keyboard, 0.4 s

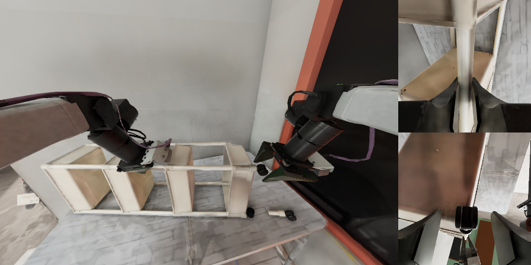R 195 258 284, -30 93 23, -6 22 -97, 68. L -200 258 306, 29 88 37, -6 40 -91, 15. Camera 506, -2 39 92, 100 4 0

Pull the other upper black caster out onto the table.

R> a1 r1 x42 L> x15
